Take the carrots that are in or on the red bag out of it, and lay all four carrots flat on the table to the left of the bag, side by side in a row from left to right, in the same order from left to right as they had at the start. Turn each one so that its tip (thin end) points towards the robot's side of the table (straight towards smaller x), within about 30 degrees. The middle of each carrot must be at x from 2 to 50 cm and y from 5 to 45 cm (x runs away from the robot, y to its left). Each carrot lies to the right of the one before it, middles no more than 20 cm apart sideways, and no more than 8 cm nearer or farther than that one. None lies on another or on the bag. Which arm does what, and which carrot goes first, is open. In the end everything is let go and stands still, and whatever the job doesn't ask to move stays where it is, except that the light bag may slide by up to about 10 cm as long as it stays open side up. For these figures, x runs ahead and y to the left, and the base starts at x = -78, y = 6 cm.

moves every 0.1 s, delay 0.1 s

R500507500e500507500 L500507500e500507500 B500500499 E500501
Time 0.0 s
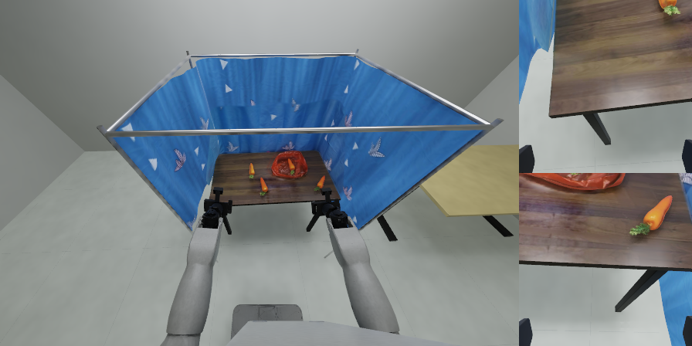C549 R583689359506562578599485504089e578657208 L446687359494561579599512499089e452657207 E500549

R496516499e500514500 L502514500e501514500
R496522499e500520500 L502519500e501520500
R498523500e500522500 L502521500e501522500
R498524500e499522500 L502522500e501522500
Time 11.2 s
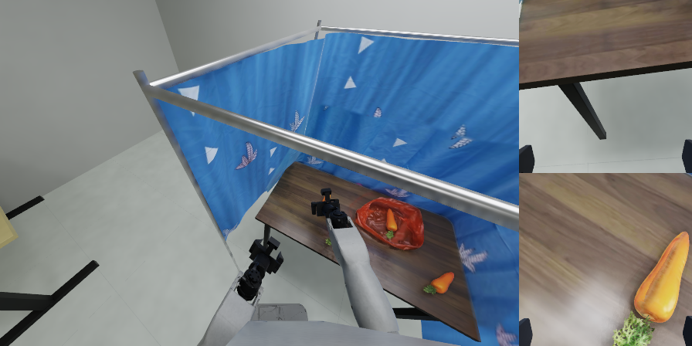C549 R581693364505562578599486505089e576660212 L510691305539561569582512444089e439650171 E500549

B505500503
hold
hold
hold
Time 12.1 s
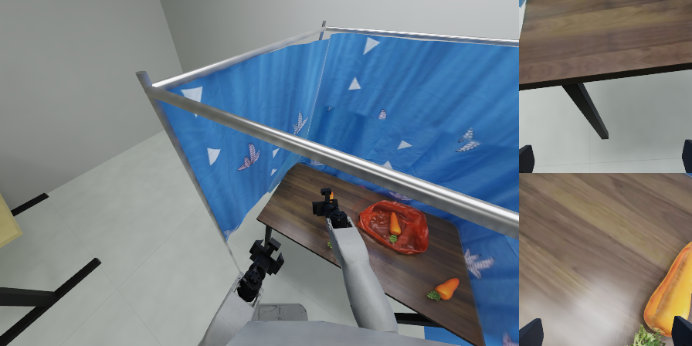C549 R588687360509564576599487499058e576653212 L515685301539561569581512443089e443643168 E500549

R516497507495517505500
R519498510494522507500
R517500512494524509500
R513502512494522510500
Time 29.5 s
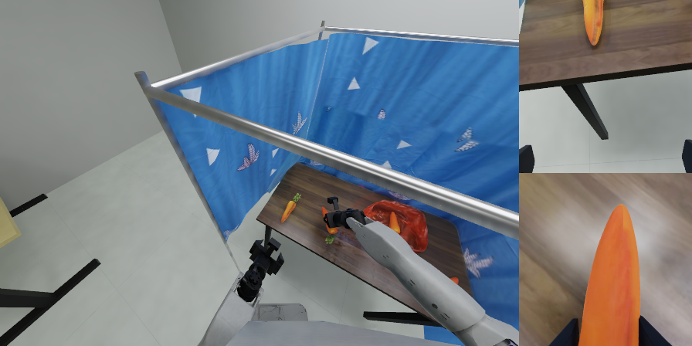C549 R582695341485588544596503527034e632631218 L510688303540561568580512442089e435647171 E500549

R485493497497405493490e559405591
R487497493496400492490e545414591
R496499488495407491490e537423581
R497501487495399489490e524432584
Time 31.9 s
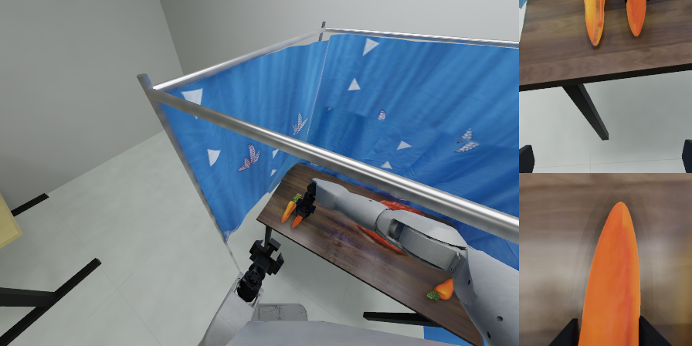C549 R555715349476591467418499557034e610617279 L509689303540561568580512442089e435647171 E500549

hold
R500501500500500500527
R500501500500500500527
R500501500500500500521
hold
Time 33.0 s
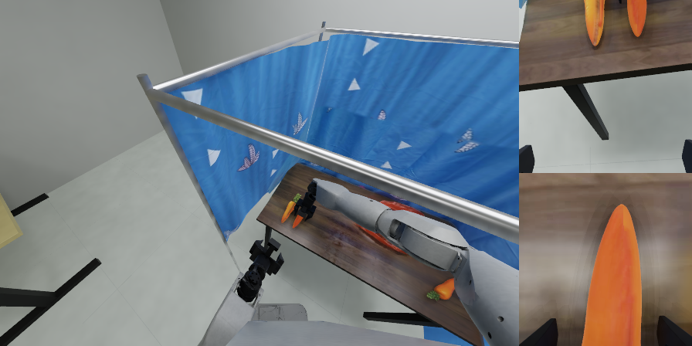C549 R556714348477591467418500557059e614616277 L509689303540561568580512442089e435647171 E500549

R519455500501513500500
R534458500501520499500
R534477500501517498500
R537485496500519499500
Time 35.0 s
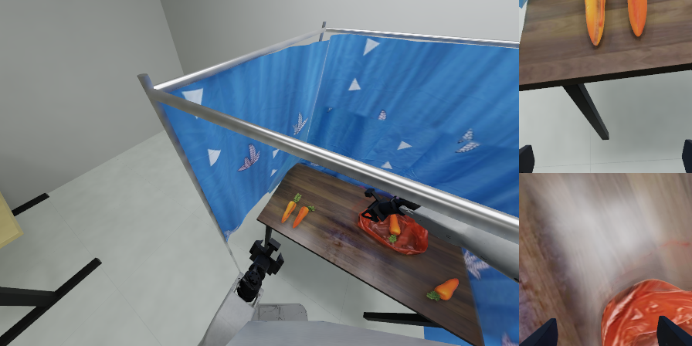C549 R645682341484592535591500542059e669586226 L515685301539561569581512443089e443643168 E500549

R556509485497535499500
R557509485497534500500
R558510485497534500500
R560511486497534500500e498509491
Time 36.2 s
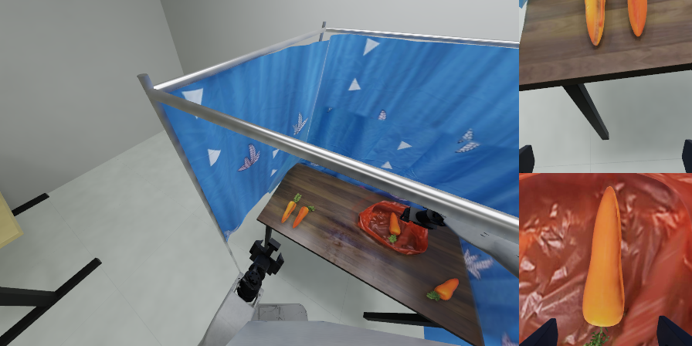C549 R689686334515594530590499456059e668590220 L515685301539561569581512443089e443643168 E500549

R499502500
R499502500
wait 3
R500507501500501500500
R500513502500503500500
R500528507501504500500
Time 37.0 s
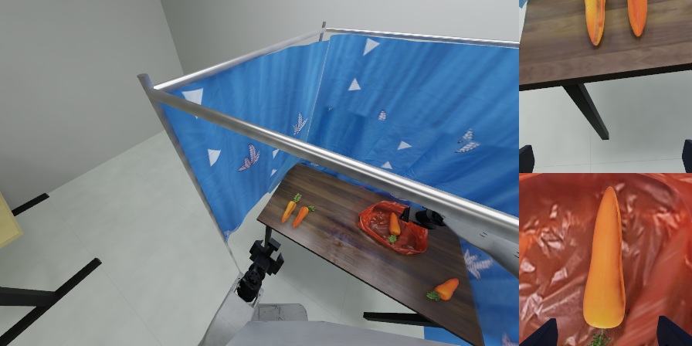C549 R689688334516594530589500454059e666593221 L515685301539561569581512443089e443643168 E500549

R500539510501505500500
R500546512500503501500
R499545514
R502532514
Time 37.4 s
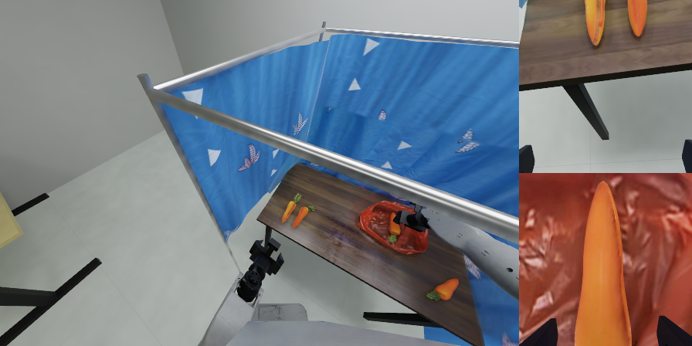C549 R691705337517594529587499451059e660604227 L515685301539561569581512443089e443643168 E500549

R502521513
R504513509
R505510508
R503506504
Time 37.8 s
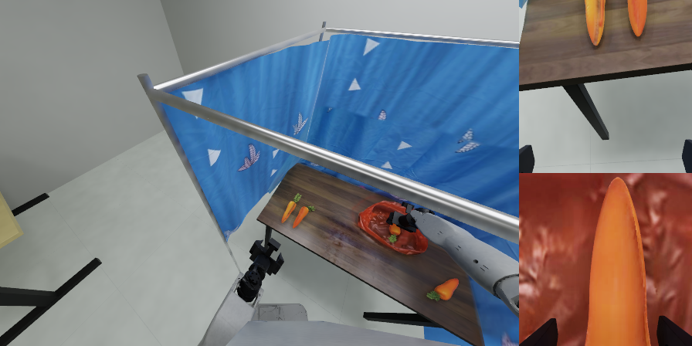C549 R692712341516594529587500451059e654609233 L515685301539561569581512443089e443643168 E500549

R501503502e501498503
R499502501e503497501
R500499502
R502497503
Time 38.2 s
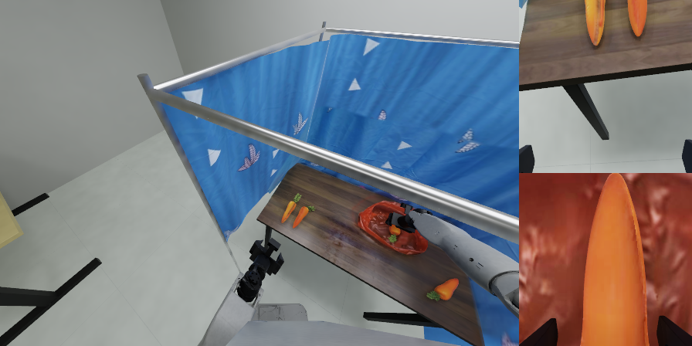C549 R691714340517594528587499451059e654609234 L515685301539561569581512443089e443643168 E500549

R502498502
hold
hold
hold
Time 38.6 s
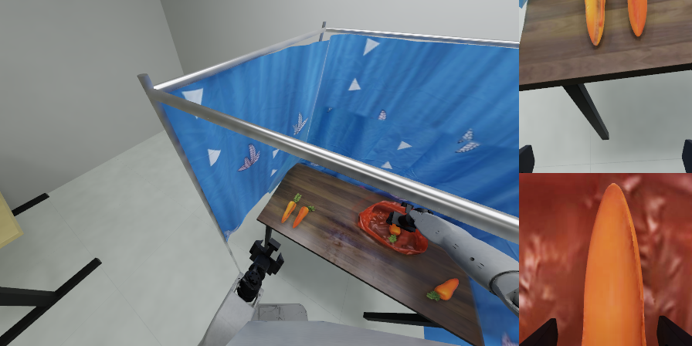C549 R692713341517594529587500451059e654609235 L515685301539561569581512443089e443643168 E500549

hold
R500501501501500500460
R500501500500500500460
R500501499500500500467
R500501499500500500478
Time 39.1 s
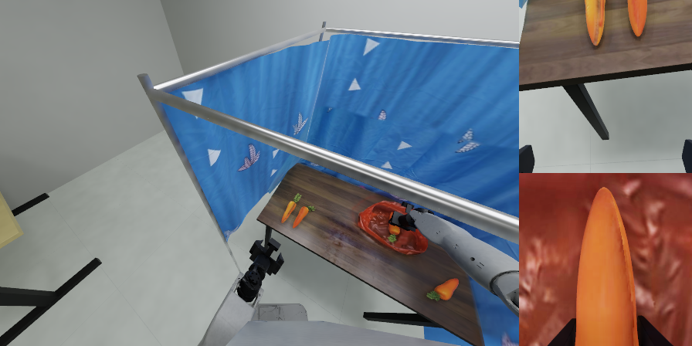C549 R692713341517594530587500451035e654609234 L515685301539561569581512443089e443643168 E500549

R500501499500500500478
R500501501500500500478
R499493501
R499484500
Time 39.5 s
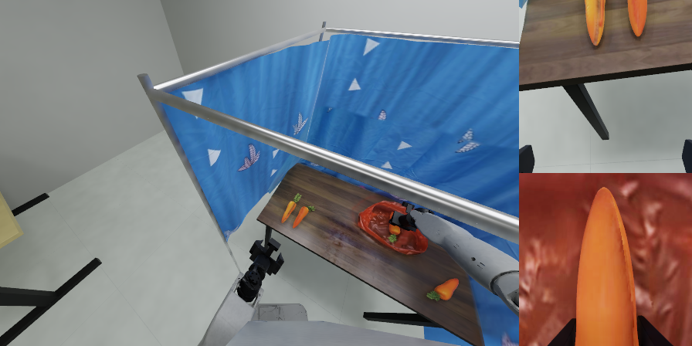C549 R692712341517594530587500451035e656607233 L515685301539561569581512443089e443643168 E500549

R495464499500496500490
R496449498500493499490
R485442498500484499490
R475444497500476498490
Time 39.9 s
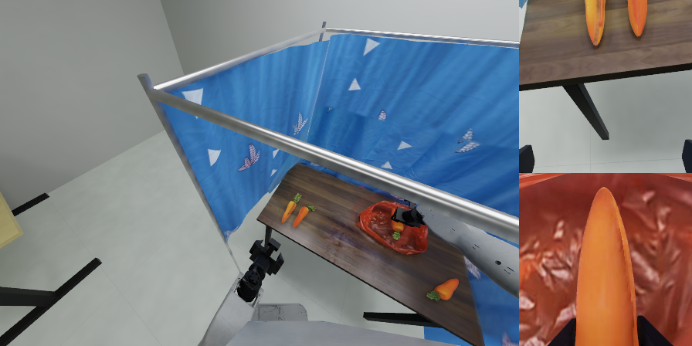C549 R687695341513594532592501460035e662598228 L515685301539561569581512443089e443643168 E500549

R460459497500467499490
R453474496500463498490e516465494
R453487496499463498490
R450490501500463500490
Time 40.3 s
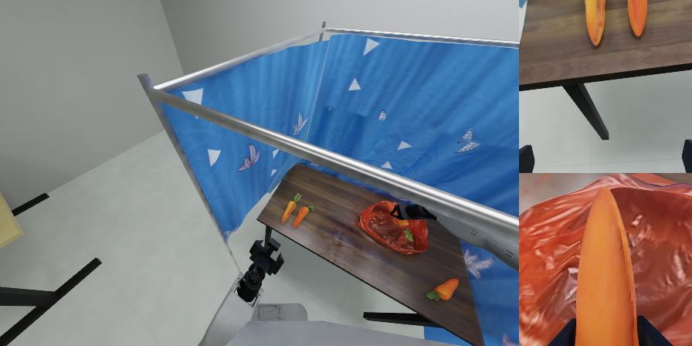C549 R669684338497595532599500510035e670585225 L515685301539561569581512443089e443643168 E500549

R452491506502463500490
R453492507502463500490
R455495505502463499490
R453499505502463500490
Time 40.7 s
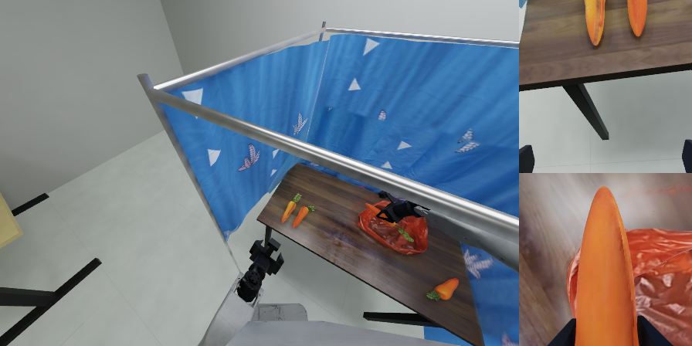C549 R645686338481594527581499559035e662587227 L509689303540561568580512442089e435647171 E500549

R449502505501462501490
R448504505501462501490
R449504506502462501490
R450505506502462501490
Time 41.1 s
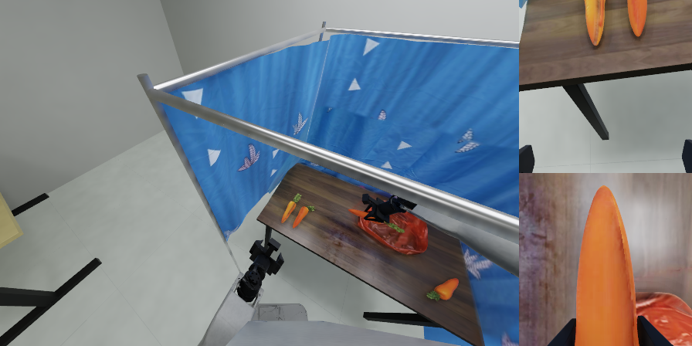C549 R625688338469594513537499593035e659591234 L509689303540561568580512442089e435647171 E500549

R450506505501463501490
R449507505501463501490
R447509505501463501490e476526529
R446510505501463500490e473527530
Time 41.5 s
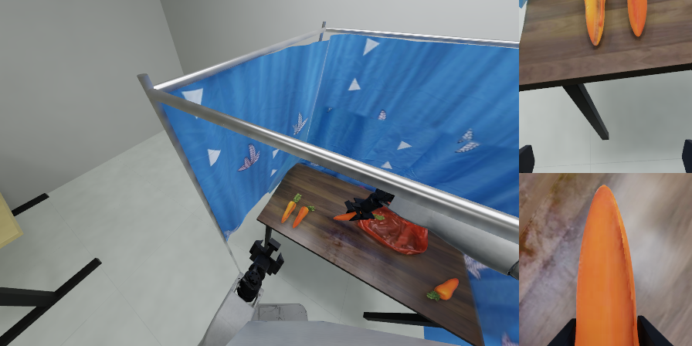C549 R604691338468594493476499597035e651600246 L509689303540561568580512442089e435647171 E500549

R442513504501463501490
R440515502500463501490
R443521504500466501490
R445527505501469501490
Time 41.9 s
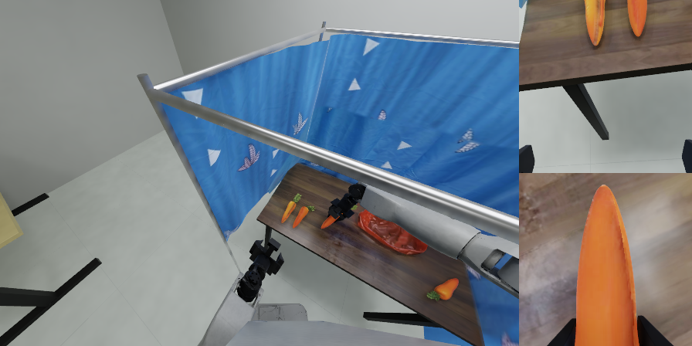C549 R585697338474594479435499576035e641608256 L509689303540561568580512442089e435647171 E500549

R459534503501478501490
R471537502500485500490
R485531501500492500490
R496523501500497499490
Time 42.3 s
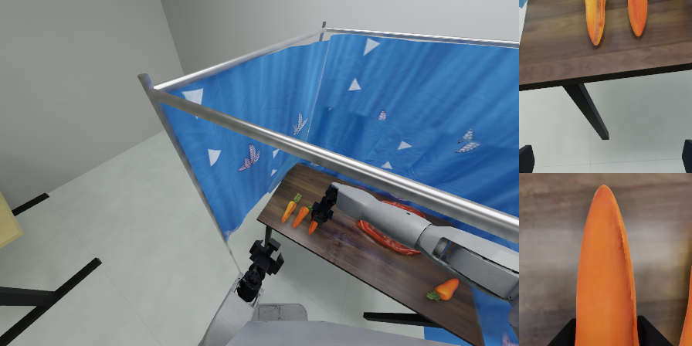C549 R577707338480594473417499556035e636611264 L515685301539561569581512443089e443643168 E500549

R499516501
R501515500
R499509500
R499504501
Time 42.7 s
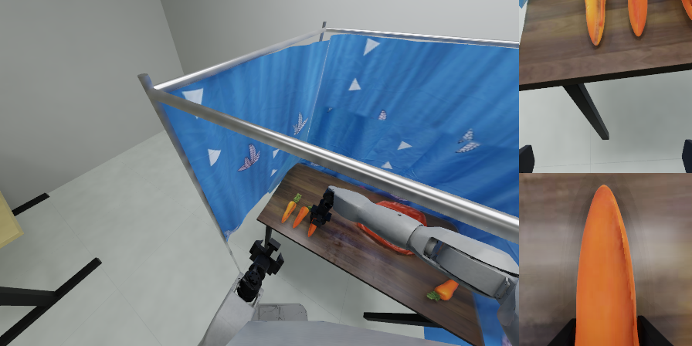C549 R579711338481594473418500557035e633613265 L515685301539561569581512443089e443643168 E500549

R498502500
R498502500
R499502500
R499502500
R499502500
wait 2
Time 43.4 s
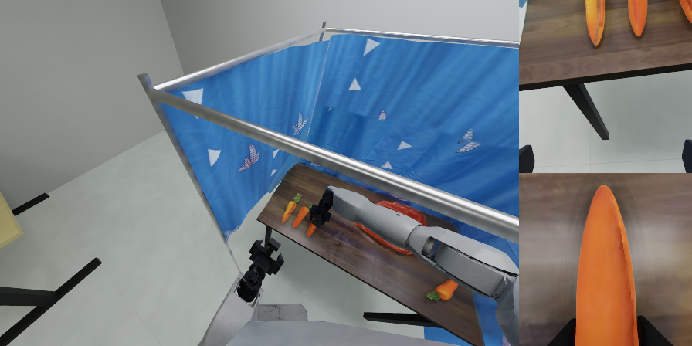C549 R578711339481594473417499556035e633613266 L515685301539561569581512443089e443643168 E500549

hold
hold
R500501500499500500526
R500501500499500500526
R499501501500500500520
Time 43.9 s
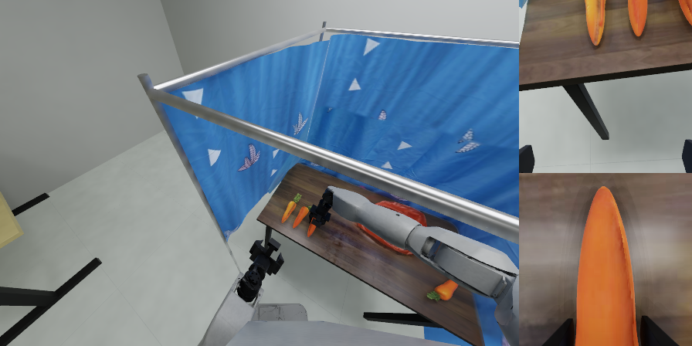C549 R578712339481594473417499556056e632614266 L515685301539561569581512443089e443643168 E500549

R500501500
hold
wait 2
R501492499
R502484499
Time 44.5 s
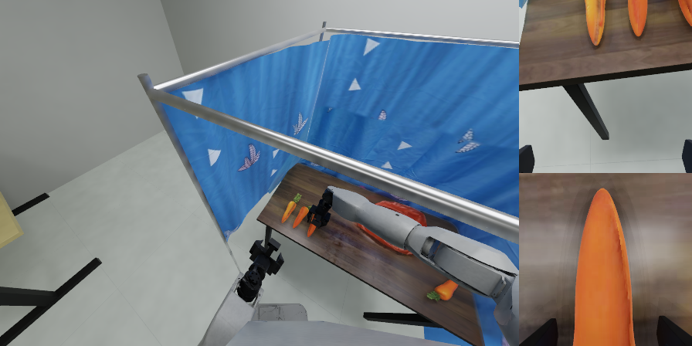C549 R577711338481594472417500556059e635612265 L515685301539561569581512443089e443643168 E500549

R510468495500501500500
R523456492501503499500
R540457489502505499500
R538475491501504498500
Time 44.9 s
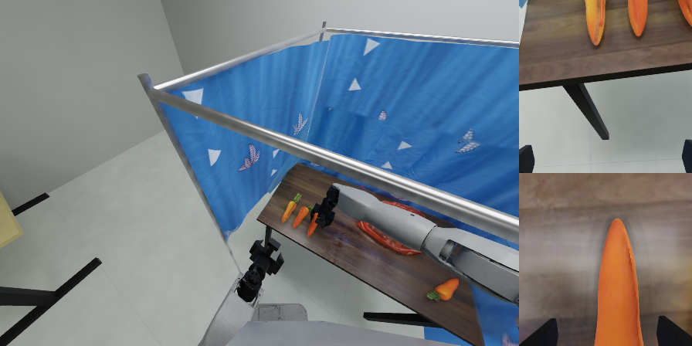C549 R585695335480595474419499558059e644606260 L515685301539561569581512443089e443643168 E500549

R542482484500504497500
R528488485500503498500
R535488479500505499500
R531494485500504499500
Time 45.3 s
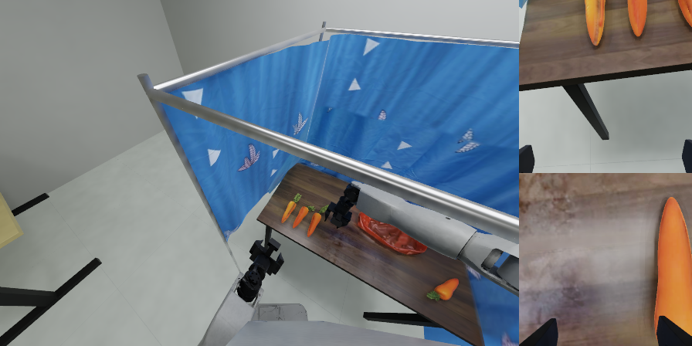C549 R595691329481595475421501562059e653599253 L515685301539561569581512443089e443643168 E500549

R545493480500505498500
R533495486500504499500
R541493479500505499500
R557492474500507497500
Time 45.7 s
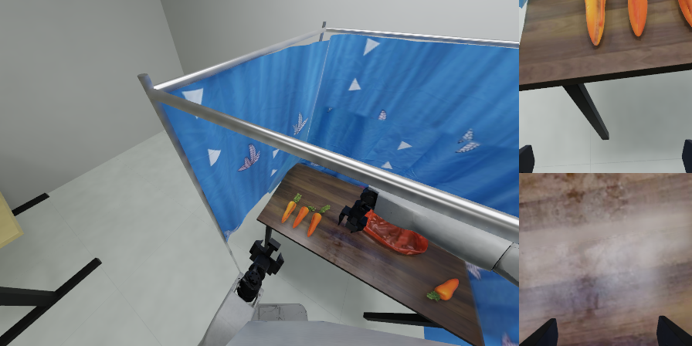C549 R610689323482595476425502567059e661591244 L515685301539561569581512443089e443643168 E500549

R567492467499508497500
R577492465499509496500e525467459
R575493465500509496500
R571496464499509497500
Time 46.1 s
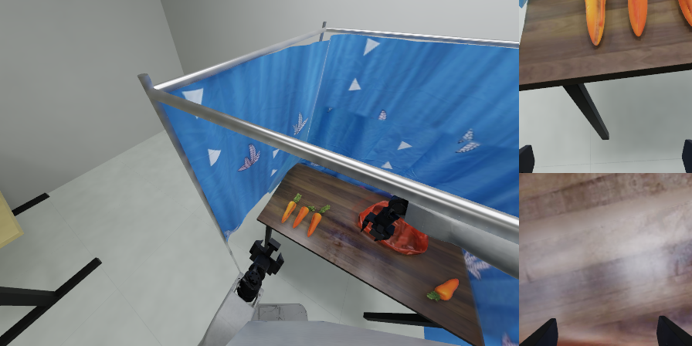C549 R636684312482596480433504575059e670580232 L515685301539561569581512443089e443643168 E500549

R571498461498509497500
R571497464499509496500
R571497465499509496500
R571498466499509497500
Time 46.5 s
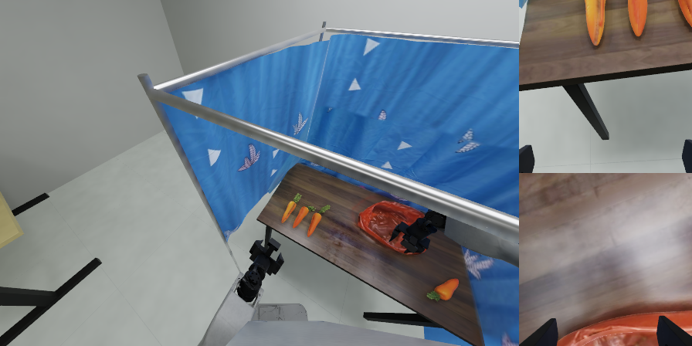C549 R662684299483597480442507581059e675569221 L515685301539561569581512443089e443643168 E500549

R572500466499508497500
R570501466499508496500
R569502466498507496500
R569503466498507497500
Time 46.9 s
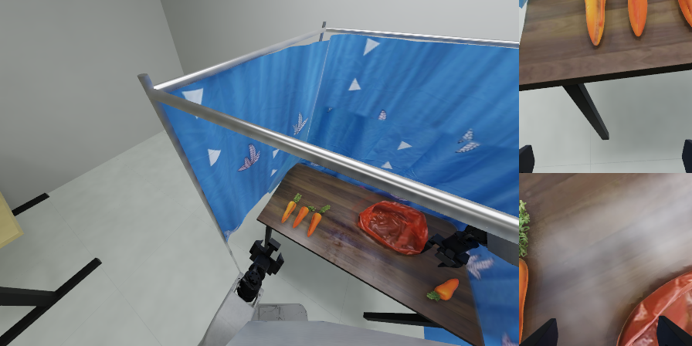C549 R689684286484597480451510587059e676562216 L515685301539561569581512443089e443643168 E500549

R564504470499507497500
R558505472499506497500
R541504480499504498500
R528503487499502498500
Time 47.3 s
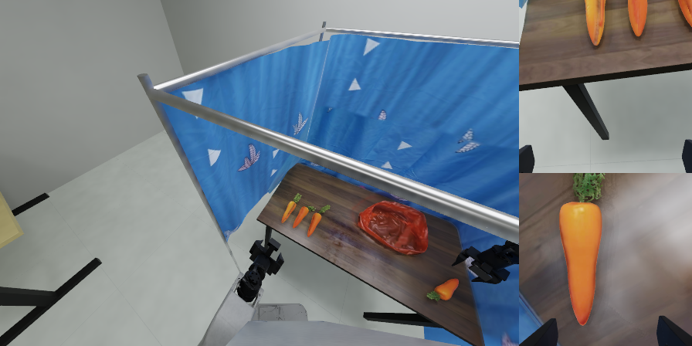C549 R714685274487597480460513591059e677562214 L515685301539561569581512443089e443643168 E500549

R509504496
R500504500
R498503500
R499502500
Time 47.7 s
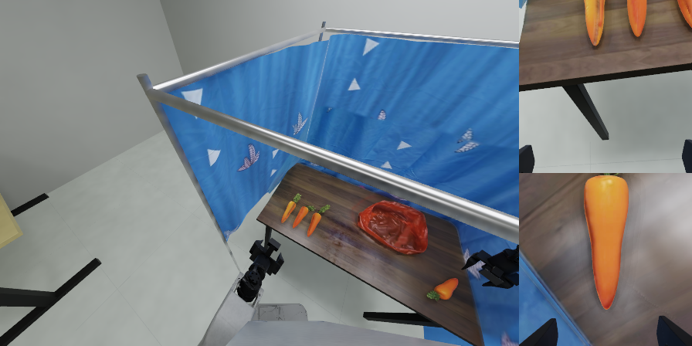C549 R709689271487597480462513592059e669567213 L509689303540561568580512442089e435647171 E500549

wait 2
R498507498
R495513495501500499500
R490527490
R486538485500501498500
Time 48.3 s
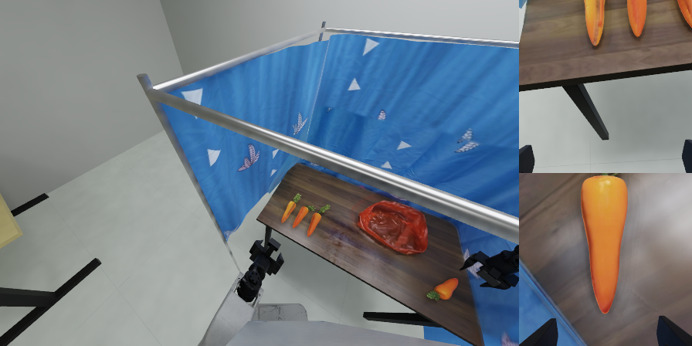C549 R708693270488598482462512592059e668569213 L509689303540561568580512442089e435647171 E500549

R486546486500500497500
R488549488501499497500
R491539493
R496527494
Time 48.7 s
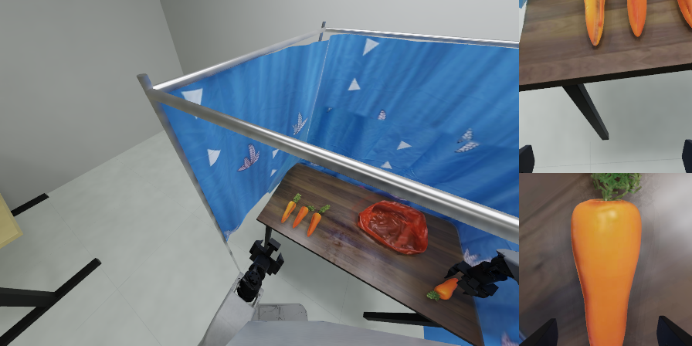C549 R702711265490598483462512592059e667575214 L509689303540561568580512442089e435647171 E500549

R499519497500500498500
R503514497
R502508499
R502503500
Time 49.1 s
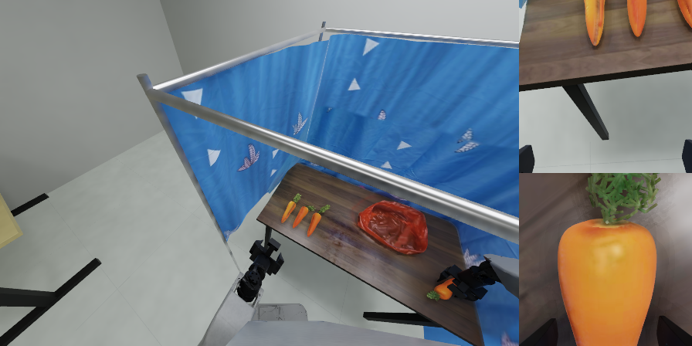C549 R702716264492598483462513592059e666580216 L509689303540561568580512442089e435647171 E500549

hold
hold
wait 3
R501501500500501500460
R500501500500501500460
